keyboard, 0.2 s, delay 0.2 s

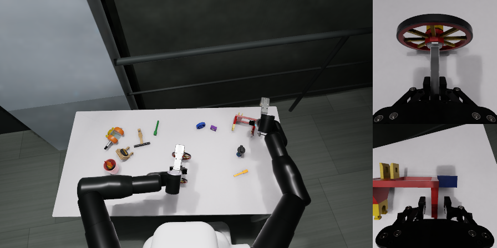R 380 1166 601, 13 88 46, 97 -1 -25, 27. L -37 1197 367, 8 85 52, 99 0 -15, 12. Camera 1277, 0 89 46, 100 0 0

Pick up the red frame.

R> x1 L> a2 f6 w1 k1 x12
